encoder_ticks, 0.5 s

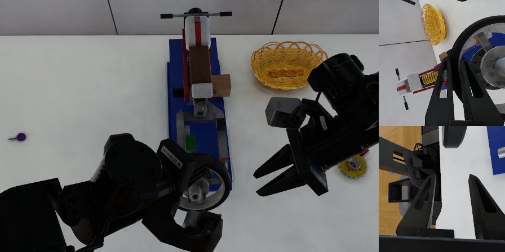R joints 24 106 -90 73 54 -50, 196 -97 185, -29 74 -61, 87 -6 -49, 38. L joints -62 90 -67 9 6 73, 207 -5 218, 51 -68 -52, -49 28 -83, 13. Camera 37 12 684, 45 1 -89, 2 -100 0
2316,3250,1026,2878,2662,1476,38,1345,3067,1291,2153,2122,2876,13

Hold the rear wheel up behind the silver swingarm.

2395,3284,997,2821,2660,1551,38,1345,3064,1290,2149,2123,2876,0
